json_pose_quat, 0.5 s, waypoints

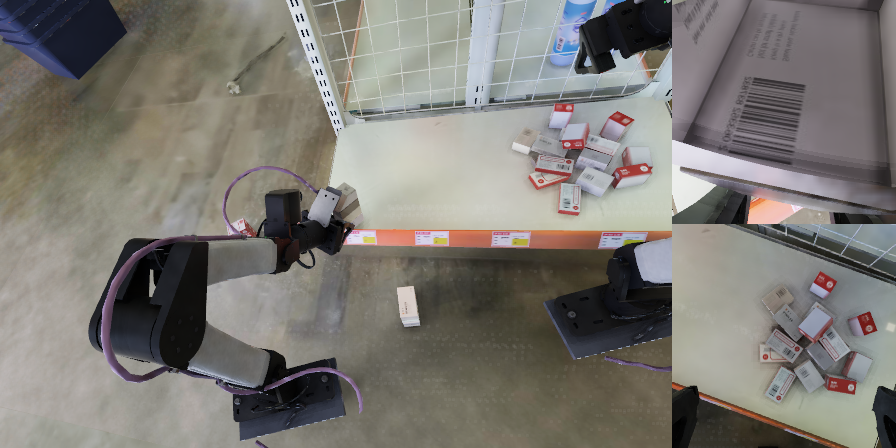R 276 -353 435, 47 -1 -88, 0 -100 1, 90. L 307 121 172, 45 -57 -69, -74 -67 6, 39. Camera -113 41 831, 54 12 -83, -19 -95 -26
{"right": {"position": [0.276, -0.353, 0.435], "rotation": [0.003, 0.971, 0.001, 0.241], "gripper": 0.090}, "left": {"position": [0.307, 0.121, 0.172], "rotation": [0.188, 0.844, -0.363, 0.347], "gripper": 0.039}}

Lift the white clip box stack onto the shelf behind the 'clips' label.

{"left": {"position": [0.428, 0.048, 0.186], "rotation": [0.081, 0.876, -0.152, 0.450], "gripper": 0.028}}
